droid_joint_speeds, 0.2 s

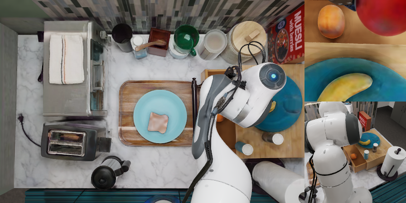R joints 1 20 -27 -107 10 124 56, 573 -251 172, 0 -1 -100, 100 7 -1, 78. Camera 482 39 1088, 5 1 -100, 0 -100 -1

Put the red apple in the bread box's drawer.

[0.02, 0.20, 0.03, -0.11, 0.13, 0.26, 0.16, 0.57]
